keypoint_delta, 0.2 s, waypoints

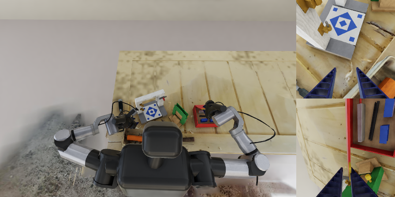R 376 1062 550, -2 80 60, 1 60 -80, 16. L -108 1158 500, 50 75 43, 65 0 -76, 40. Camera 1269, -1 86 51, 100 2 0

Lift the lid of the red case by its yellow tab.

R501473560502510490503511476 L500500500503500497497500503
